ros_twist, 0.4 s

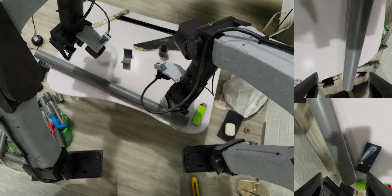R 170 -111 75, -32 21 -92, 65 -66 -38, 57. L 353 204 82, -23 31 -92, -86 38 34, 67. Camera 74 -4 569, 22 -3 -97, -4 -100 2

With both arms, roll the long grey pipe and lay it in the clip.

right_twist: {linear: {x: 0.003, y: 0.021, z: -0.001}, angular: {x: 0.10, y: 0.04, z: 0.26}}
right_gripper: {position: 0.062}
left_twist: {linear: {x: -0.002, y: 0.042, z: -0.003}, angular: {x: 0.08, y: 0.07, z: -0.06}}
left_gripper: {position: 0.062}
